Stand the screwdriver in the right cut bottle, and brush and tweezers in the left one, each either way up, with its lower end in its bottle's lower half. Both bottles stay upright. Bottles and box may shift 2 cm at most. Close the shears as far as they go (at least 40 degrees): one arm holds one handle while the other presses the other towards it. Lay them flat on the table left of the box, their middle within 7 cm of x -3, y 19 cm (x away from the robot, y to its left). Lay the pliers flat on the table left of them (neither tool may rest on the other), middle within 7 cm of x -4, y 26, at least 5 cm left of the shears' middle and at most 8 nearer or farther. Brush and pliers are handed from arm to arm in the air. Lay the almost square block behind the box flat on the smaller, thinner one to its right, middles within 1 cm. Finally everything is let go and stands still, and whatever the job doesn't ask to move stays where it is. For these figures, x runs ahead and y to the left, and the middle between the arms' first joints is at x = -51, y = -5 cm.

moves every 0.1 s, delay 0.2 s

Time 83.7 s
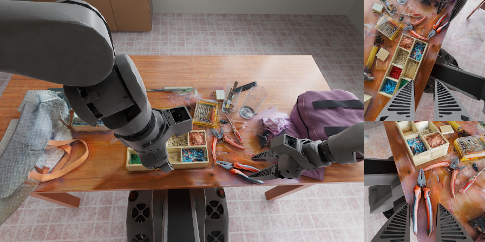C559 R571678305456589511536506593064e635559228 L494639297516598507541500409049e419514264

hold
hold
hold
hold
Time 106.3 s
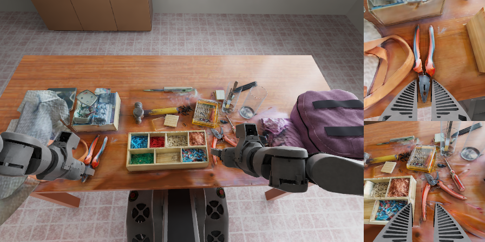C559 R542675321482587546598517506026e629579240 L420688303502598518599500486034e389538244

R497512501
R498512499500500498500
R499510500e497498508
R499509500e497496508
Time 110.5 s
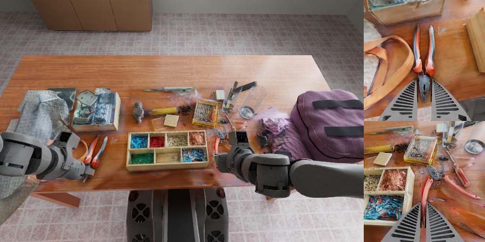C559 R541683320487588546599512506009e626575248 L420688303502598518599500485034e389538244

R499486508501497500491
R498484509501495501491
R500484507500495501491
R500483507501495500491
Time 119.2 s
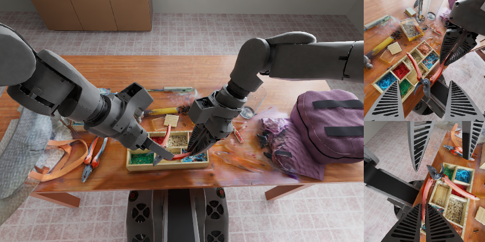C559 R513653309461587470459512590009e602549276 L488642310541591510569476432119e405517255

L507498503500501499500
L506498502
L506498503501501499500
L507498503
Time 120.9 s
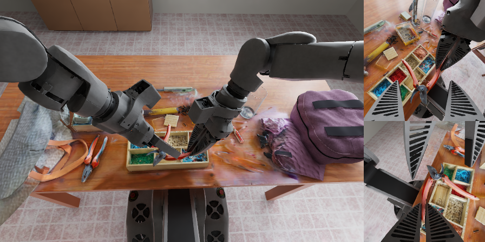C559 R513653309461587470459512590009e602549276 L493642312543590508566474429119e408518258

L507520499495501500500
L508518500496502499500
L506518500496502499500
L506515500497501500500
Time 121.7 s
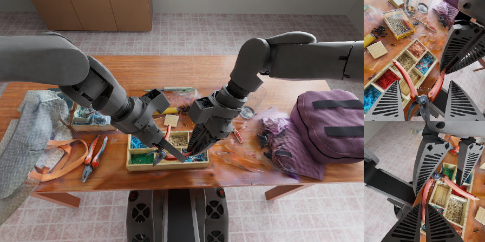C559 R513653309461587470459512590009e602549276 L499654313546589496559467426119e418525269

L500501492499516499500
L502500495500509499500
L502500497501509499488
L501500495503513499488
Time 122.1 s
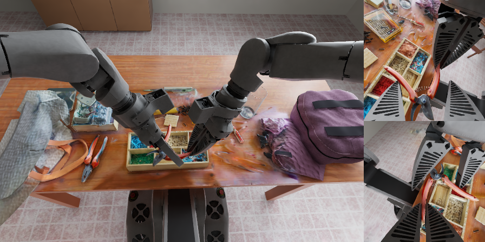C559 R513653309461587470459512590009e602549276 L499654310545588487543465417115e421527271

L501501494504513500480
L501500494506512501487
L502499495507509501478e494498497
L501499496507507501486e490499495
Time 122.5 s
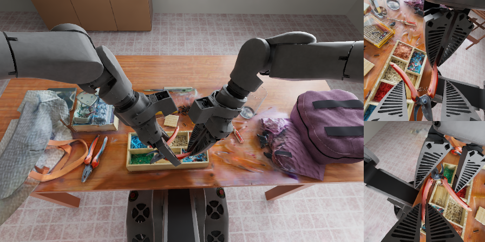C559 R513653309461587470459512590009e602549276 L499655310542589485528471409087e421526271

L499501497508503502482
L498502498509500502490
L499499497507500502489
L499499497505500501495
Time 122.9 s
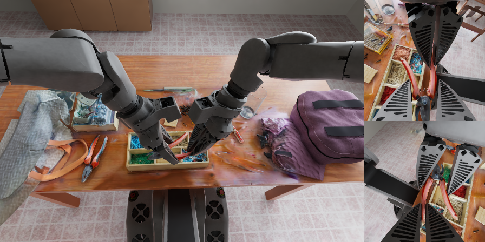C559 R513653309461587470459512590009e602549276 L499655310539592494523484404060e419525269

L499499497503500501460
L499499498501499500460
L499500499499499500460
L499500499499500500460
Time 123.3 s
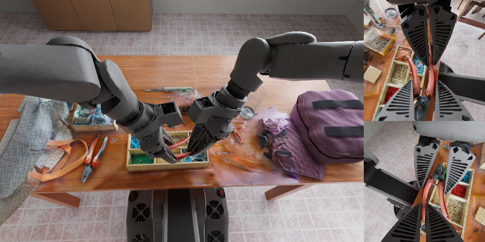C559 R513653309461587471459512590009e602549276 L499655309538592498523489403053e416524268

L500500499500500500460
hold
hold
hold
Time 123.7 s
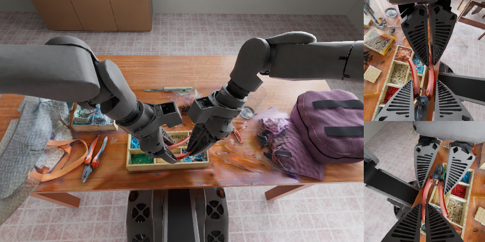C559 R513652309461587471459512590009e602549276 L499655309539592498523489403053e416524268

hold
R500500500500500500515
R500500500500500500515
R500500500500500500514
hold
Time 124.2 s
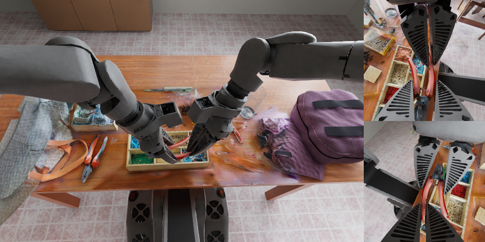C559 R513652309461587471459512590021e602549276 L499655309539592498523488403053e416524267

hold
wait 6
L485505499500499500490
L471510499500497500490
L467511500500497500490
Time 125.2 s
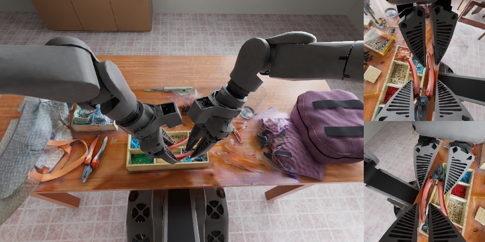C559 R513652309461587471459512590023e602549276 L497656308538592498524488404053e414525266

L473506504500491499490
L476503508501484499490
L475503508501481500490
L475503507500481500490e475513483
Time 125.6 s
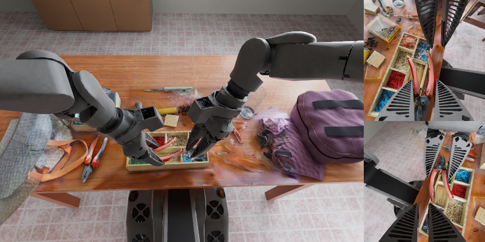C559 R513652309461587471459512590023e602549276 L485659309539592504536488408053e406527261

L476503508500482500490e476515483
L475506506500482500490
L475506505500481500490
L476504507500481500490
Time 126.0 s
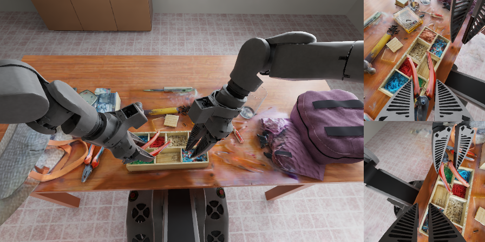C559 R513652309461587471459512590023e602549276 L475660312536592514559489420053e397531254

L475504507500481500490
L476504508500482499490
L477503509501482499490
L477503510501481499490
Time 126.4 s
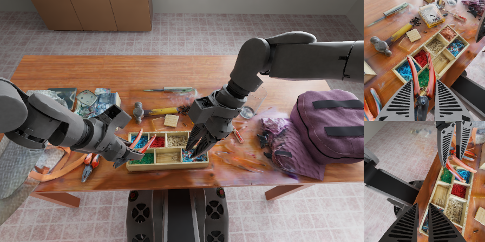C559 R513652309461587471459512590023e602549276 L465662314531593523578489439053e392535248

L478503509501481499490
L477503510501481500490
L477504509501481500490
L477504509501481499490
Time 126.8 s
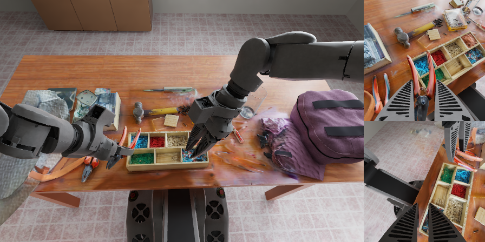C559 R513652309461587471459512590023e602549276 L455664317523592531592490462053e388538242

L477508508501481499490
L476512509501481499490
L486509505500489499490
L495512502500496500490
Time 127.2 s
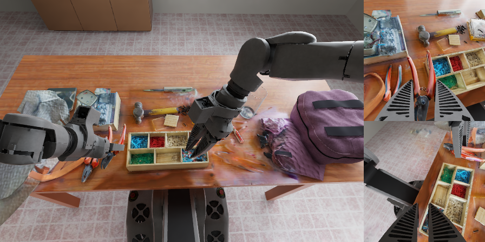C559 R513652309461587471459512590023e602549276 L446667320515592537599489487053e385541239

L498516502
L497518502501498500490
L498515503
L498512503e505499509
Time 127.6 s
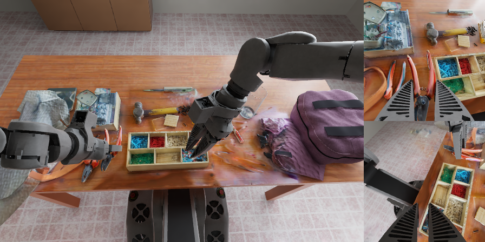C559 R513652309461587471459512590023e602549276 L445672319513592537599489492053e386543240

L498509503e505496509
L499501510
L499501509
L499504505
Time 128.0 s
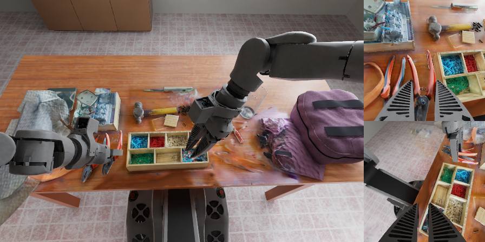C559 R513652309461587471459512590023e602549276 L444676319513592537599489492053e387543242

L498505503500499501490
L498505503
L499505503
L499503503
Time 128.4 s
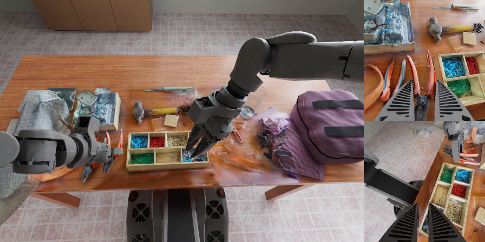C559 R513652309461587471459512590023e602549276 L444678320512592537599489493053e387543243

L499501502
L500499503
L500499503
L500500503
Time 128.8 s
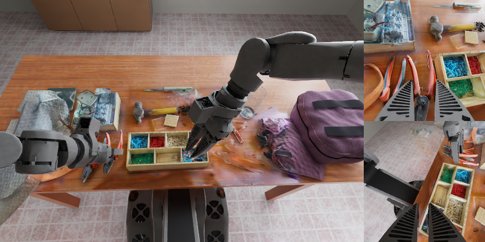C559 R513652309461587471459512590023e602549276 L444679320512592537599490493053e388544244

L500500502
L500500502
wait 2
L500507501
L500513501
L499515500
L499513499
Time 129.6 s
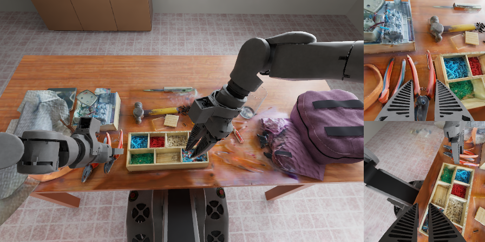C559 R513652309461587471459512590023e602549276 L444681320512592538599489493053e388544245

L499511499
L500509499
L499507499
L499506499
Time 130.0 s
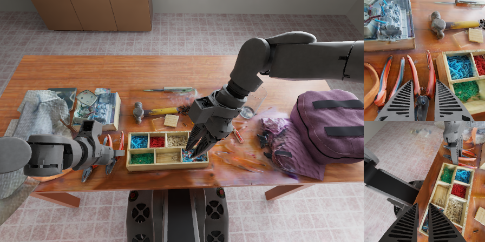C559 R513652309461587471459512590023e602549276 L444685321512592537599489493053e389546247

L499506499
L500506499e504497506
L500505499e504496506
L501501504
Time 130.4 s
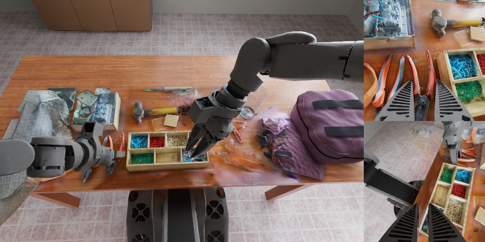C559 R513652309461587471459512590023e602549276 L444688319512592537599490493053e390547248

L500500502501500499514
L500501499500500499508
L499501499500500500507
hold
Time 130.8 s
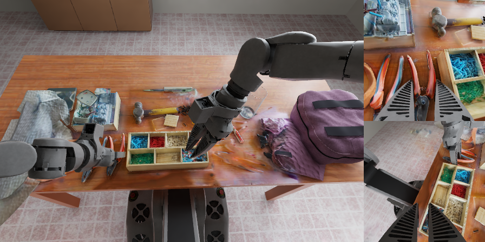C559 R513652309461587471459512590023e602549276 L444688320513592538599489493059e391546250

hold
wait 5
L498480497
L497461496
L497450497
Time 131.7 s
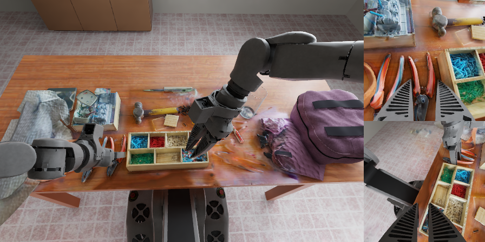C559 R513652309461587471459512590023e602549276 L443686320512592538599490493059e389545247

L497449496
L497449496
L498448496
L500466499
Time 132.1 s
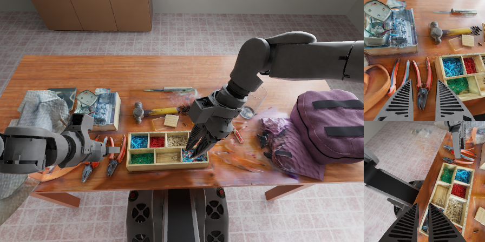C559 R513652309461587471459512590023e602549276 L441667318512592537599490493059e385540237

L501486501
L502498499
L502499498
L502499499
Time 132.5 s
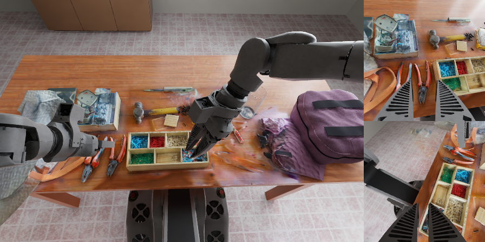C559 R513652309461587471459512590023e602549276 L441659318512592538599490493059e383538231

L502499499
L502499499
hold
hold
hold
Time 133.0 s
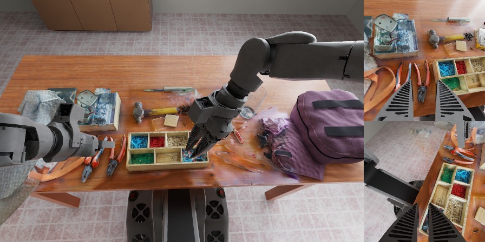C559 R513652309461587471459512590023e602550276 L441659317513592538599489493059e383538231

hold
R498500502e499501500
R492500506501504502500e501503500
R483499512501508505500e503506498
R476498517501513508500e505510497
R474498525501517509500e507513496
R476499530501520510500e509516494
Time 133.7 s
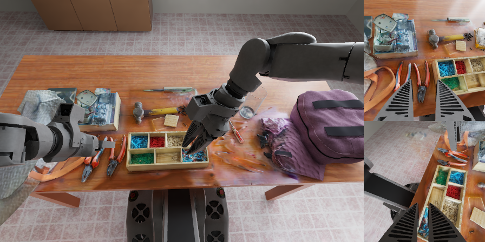C559 R507652314453585477468508594023e603552276 L441659317513592538599489493059e383538231

R480500536501523510500e510518493
R487501541500526509500e511519491
R497503544499528508500e512520490
R510508544499530506500e513521488
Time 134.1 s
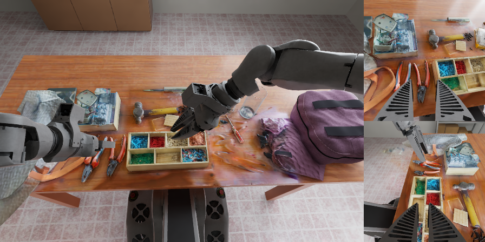C559 R497650329437577496498504600023e607558273 L441659317513592538599489493059e383538231

R523514542497531504500e514521486
R535519536496531501500e513521485
R546525530495531499500e513520484
R555530519493530497500e514519483
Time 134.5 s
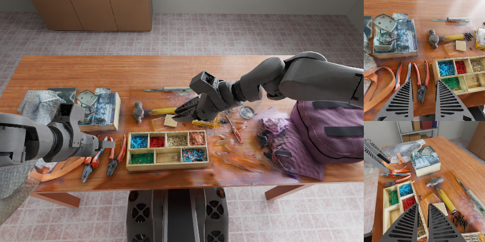C559 R504653349436574523541506591023e612565268 L441659317513592538599489493059e383538231

R562533510492528495500e513517482
R566534500491525493500e512516482
R567534490491523492500e512514481
R566533481491521492500e512512481
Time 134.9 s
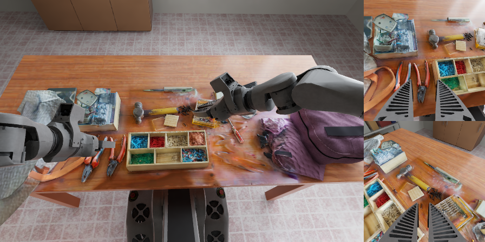C559 R527664356454580539574510567023e617571262 L441659317513592538599489493059e383538231

R562530475491518491500e511510482
R557525474491515491500e509509484
R550521472492512492500e508507486
R543518473493509493500e507506487
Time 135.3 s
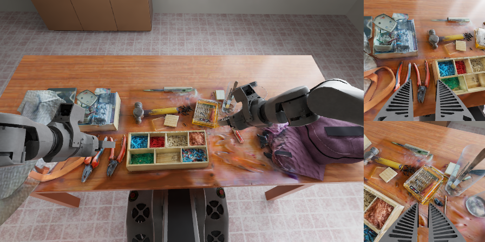C559 R553674350476589539590505544023e621575256 L441659317513592538599489493059e383538231

R534513477494507494500e506504489
R525509482495505496500e504503492
R515505489497503498500e503502495
R507502495e502501497
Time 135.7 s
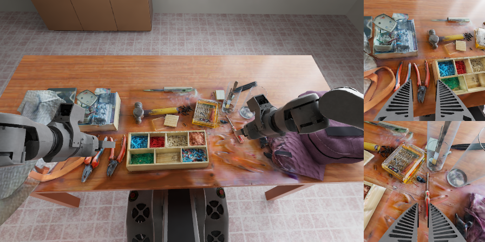C559 R567679342487593533594500535023e623577252 L441659317513592538599489493059e383538231

R502501498
hold
hold
hold
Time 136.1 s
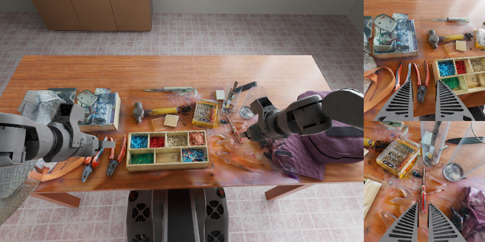C559 R569680341488594533594500533023e623578251 L441659317513592538599489493059e383538231

R500504500500500500505
R500507501500499500505
R499508503
R499508502
R499508502
R500509501
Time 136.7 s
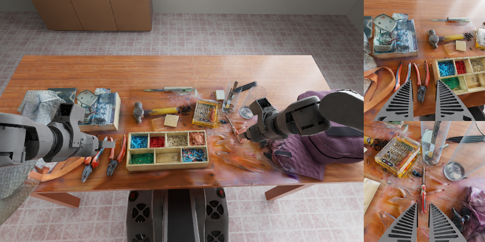C559 R569682341488594532594500534027e623578252 L441659317513592538599489493059e383538231

R500508501
R500508500
R499507501500499500500
R499507500
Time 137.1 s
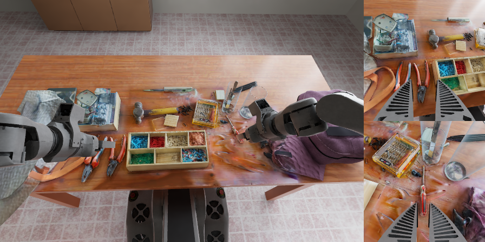C559 R569684342488594533594500534027e622579252 L441659317513592538599489493059e383538231

R500506500
R500507500
R500507500
R500507499
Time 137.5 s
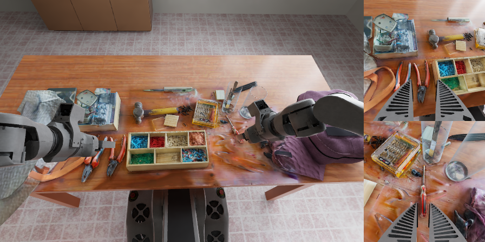C559 R569686342488594533594500535027e622580252 L441659317513592538599489493059e383538231

R500505499
R500505500
R500505500
R500505499
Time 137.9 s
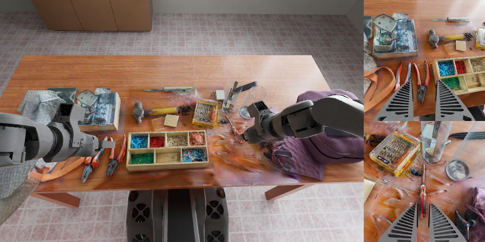C559 R569687342488594533594500535027e622581252 L441659317513592538599489493059e383538231

R499505499
R499504500
R500504500
R500504500
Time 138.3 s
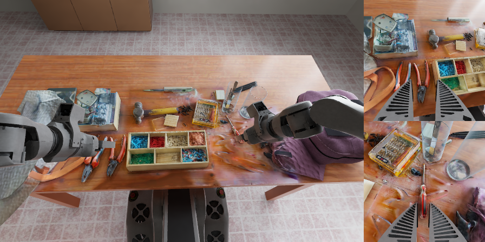C559 R569688342488594532594500535027e622581252 L441659317513592538599489493059e383538231

R500505499
R500504499500500500473
R500503499500500500473
R500502500500500500486
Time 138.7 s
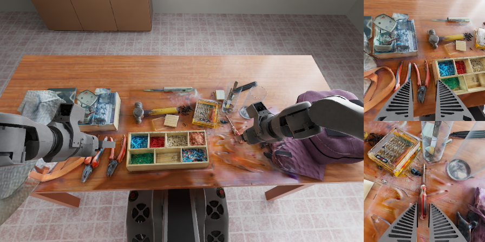C559 R569689342488594532594500535014e621581253 L441659317513592538599489493059e383538231

R500502500500500500486
R500502499500500500486
R501502499
R501502499
R500502499
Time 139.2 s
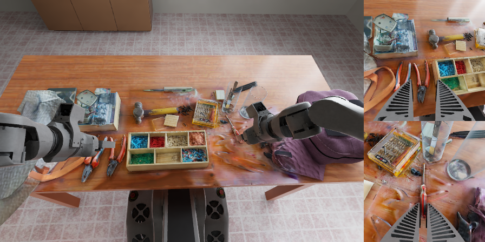C559 R568689343488594533594500535014e622581252 L441659317513592538599489493059e383538231

R501502499
R501502498
R501502498
R501502499
R501502499
R501502498
R501502498
R501502499
R501502499
R501502498
R501496498500499499490
R502490498
R503485499500499499490
R502482501500499499490
R502481502
R501480504501499499490
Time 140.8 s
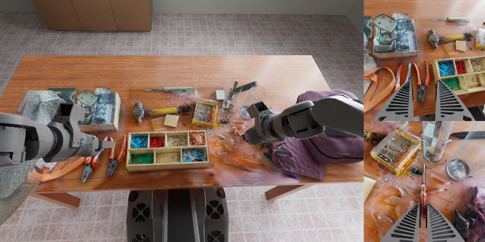C559 R569686341488594532593499536014e622580252 L441659317513592538599489493059e383538231

R502480503
R501482503501499499490
R501482503501496496490
R500481503501494494490
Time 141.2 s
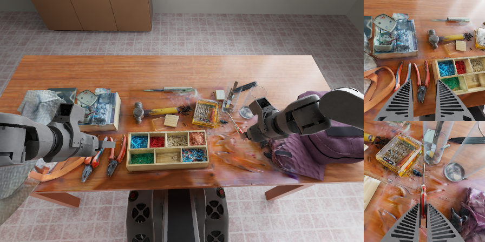C559 R570680341489594532593498537014e623577253 L441659317513592538599489493059e383538231

R499479504501493494490
R499479504501493494490
R499484505501495496490
R499484505501494496490
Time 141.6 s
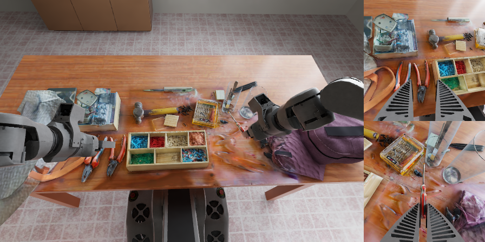C559 R570674340495595531589490545014e622575255 L441659317513592538599489493059e383538231

R500482504501492494490
R498480504502491493490
R499483505502493494490
R500483504501493494490e496485510
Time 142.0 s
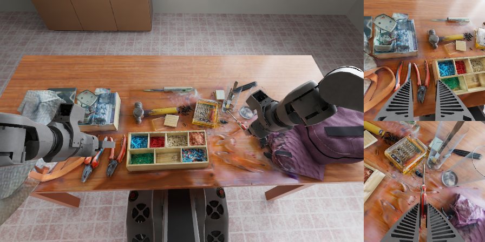C559 R570670340499595531583484553014e620572258 L441659317513592538599489493059e383538231

R500482504501492492490e495482511
R499477506502491492490
R498481505502493494490
R501485502501493494490
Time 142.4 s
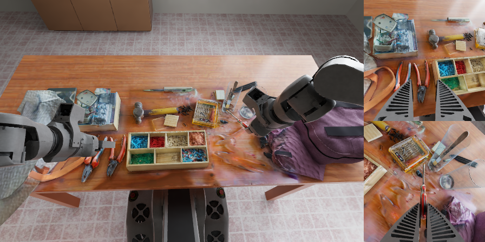C559 R570664341504594533575476561014e619568261 L441659317513592538599489493059e383538231

R501484501500492493490e495480509
R500483501500491492490e494475511
R498479508502493494490
R498480507502493494490
